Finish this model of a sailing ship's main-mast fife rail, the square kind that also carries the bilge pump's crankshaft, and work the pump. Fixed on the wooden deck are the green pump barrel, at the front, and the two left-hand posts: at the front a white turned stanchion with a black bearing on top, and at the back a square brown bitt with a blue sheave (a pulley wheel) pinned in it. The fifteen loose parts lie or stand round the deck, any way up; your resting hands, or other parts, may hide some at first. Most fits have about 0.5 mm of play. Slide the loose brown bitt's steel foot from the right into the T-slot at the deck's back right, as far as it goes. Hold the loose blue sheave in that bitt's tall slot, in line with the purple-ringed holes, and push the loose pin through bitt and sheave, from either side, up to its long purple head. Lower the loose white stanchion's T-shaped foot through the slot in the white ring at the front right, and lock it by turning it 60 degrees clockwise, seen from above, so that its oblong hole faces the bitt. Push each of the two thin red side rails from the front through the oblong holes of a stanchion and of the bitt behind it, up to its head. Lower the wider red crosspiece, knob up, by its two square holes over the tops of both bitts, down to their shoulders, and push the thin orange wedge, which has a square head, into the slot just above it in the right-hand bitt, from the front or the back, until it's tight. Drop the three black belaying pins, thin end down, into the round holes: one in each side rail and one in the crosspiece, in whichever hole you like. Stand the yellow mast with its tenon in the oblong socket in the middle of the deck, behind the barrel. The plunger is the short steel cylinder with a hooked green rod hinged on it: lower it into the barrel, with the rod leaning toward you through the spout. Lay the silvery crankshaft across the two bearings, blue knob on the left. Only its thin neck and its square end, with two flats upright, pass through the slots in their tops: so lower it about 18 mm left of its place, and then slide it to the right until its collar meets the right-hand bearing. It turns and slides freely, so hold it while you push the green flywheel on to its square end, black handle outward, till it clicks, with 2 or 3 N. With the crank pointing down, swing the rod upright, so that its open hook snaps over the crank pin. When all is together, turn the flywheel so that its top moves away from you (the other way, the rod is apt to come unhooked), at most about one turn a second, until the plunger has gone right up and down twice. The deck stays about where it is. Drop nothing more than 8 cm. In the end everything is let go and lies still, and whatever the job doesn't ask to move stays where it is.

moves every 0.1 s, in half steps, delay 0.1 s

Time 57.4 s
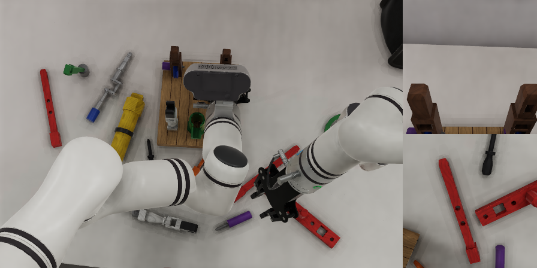C574 R520733282469594487540500408029e584630267 L506746342505571570600500493008e460656273

R494528499
R489554495
R485562490
R483552492e487558491
R487544493e491554487
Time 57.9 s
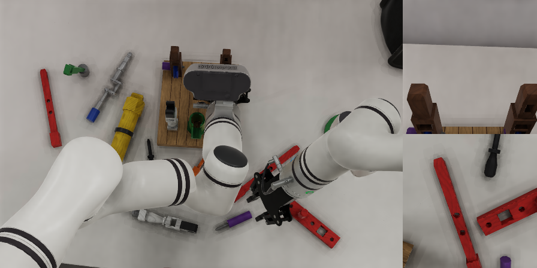C574 R519742282469594487540501408029e582636267 L506746342505571570600500493008e460656273

R493528489
R493522493
R494522499
R494522497
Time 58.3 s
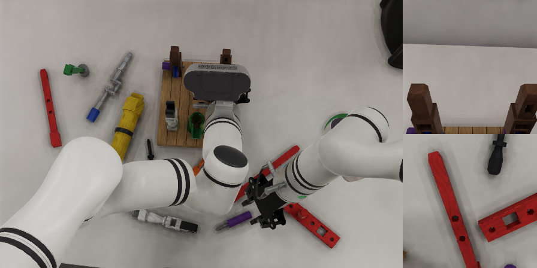C574 R517748281469594487540500408029e580643266 L506746342505571570600500493008e460656273

R493518495
R496516496e499524490
R498514496e499524488
R497512494
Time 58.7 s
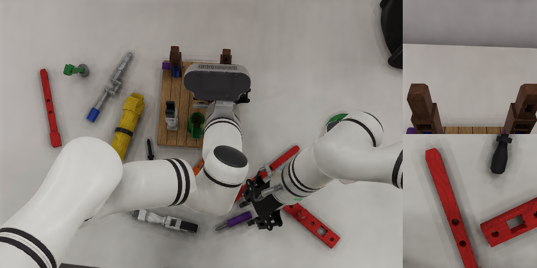C574 R517752281469594487540500408029e579646265 L506746342505571570600500493008e460656273

R496510496
R496510498
R496508498
R498504500
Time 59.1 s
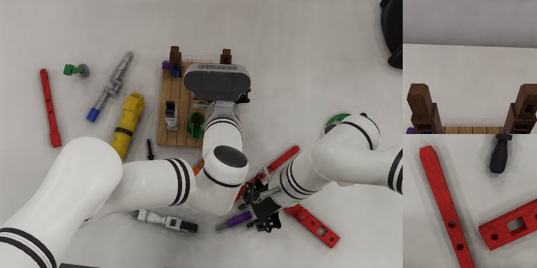C574 R516754280469594487540500408029e579648264 L506746342505571570600500493008e460656273

hold
R500502500500500500471
R498502498500500500471
R498502498500500500484
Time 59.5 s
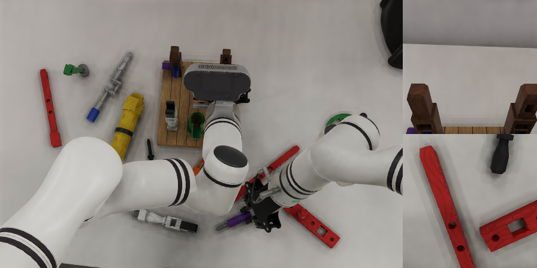C574 R516754280469594487540500408015e579648264 L506746342505571570600500493008e460656273

R500502498500500500488
R500502498500500500488
R500502500500500500488
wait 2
R500492500
R500482500
R507470507504500500490
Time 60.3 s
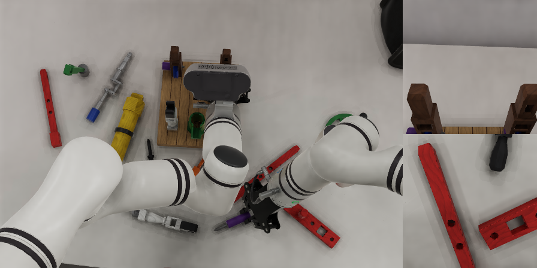C574 R516753280469594486540500408013e579648264 L506746342505571570600500493008e460656273

R514464515506502499490
R538472536512506501490
R558484554518510502490
R577490576528518501490
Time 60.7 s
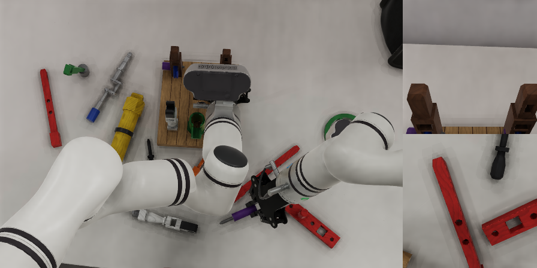C574 R520748284468594493538506407013e585644263 L506746342505571570600500493008e460656273

R577486592534520502490
R566484607536522502490e549508454
R553482613537524504490e535522456
R534486611539522506490
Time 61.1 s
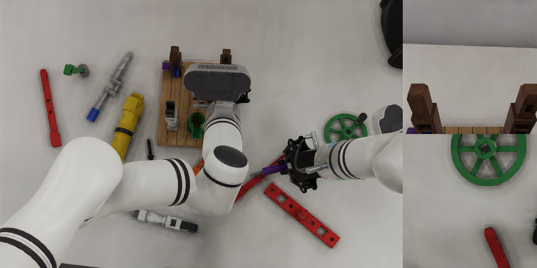C574 R533745304467592520523529407013e595643255 L506746342505571570600500493008e460656273

R527486614539524506490
R505482616541522508490
R486484614539520508490e466582467
R465488598533516508490e445592474
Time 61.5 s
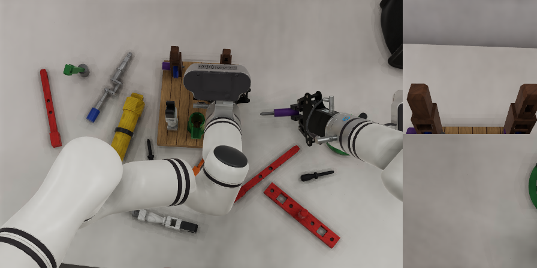C574 R538741329469580552506556417013e594651250 L506746342505571570600500493008e460656273

R450496580527514509490
R448504554519508506490
R451512534513504505490
R464522516506502503490
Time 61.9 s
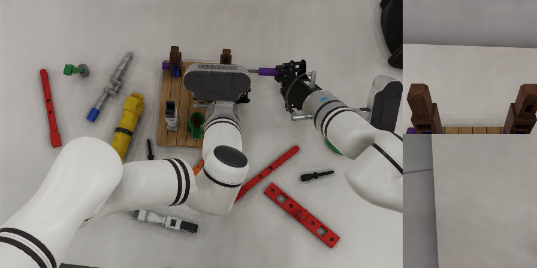C574 R531740344472568568496570429013e583665247 L506746342505571570600500493008e460656273

R468528505
R482516502
R490498503
R498494504
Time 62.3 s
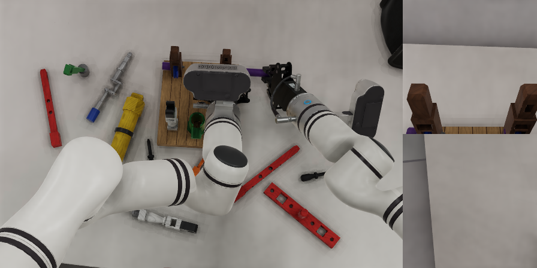C574 R526745345471567569495571430013e577669247 L506746342505571570600500493008e460656273

R500496504
R500496504
R500496504
R500496504
hold
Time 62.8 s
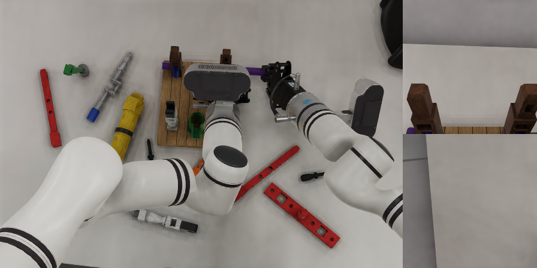C574 R526744346471566569495571430013e577669247 L506746342505571570600500493008e460656273

hold
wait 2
R502500498498500500507
hold
hold
